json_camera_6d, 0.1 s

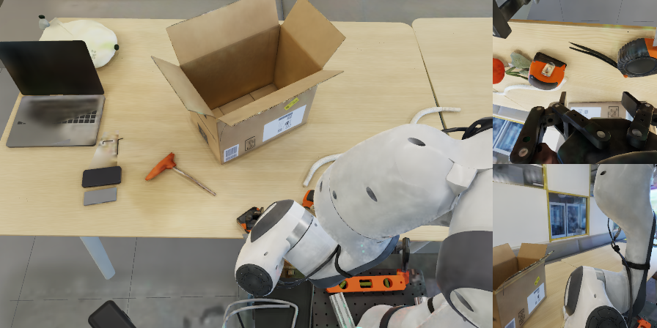R 90 125 916, 23 -22 95, -97 2 24, 88. Camera 972, 1 -46 -89
{"arm": {"position": [0.090, 0.125, 0.916], "rotation": [0.071, 0.975, 0.209, -0.970, 0.019, 0.241], "gripper": 0.088}}

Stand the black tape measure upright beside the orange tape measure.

{"arm": {"position": [0.060, 0.132, 0.905], "rotation": [0.318, 0.945, 0.078, -0.947, 0.312, 0.083], "gripper": 0.088}}
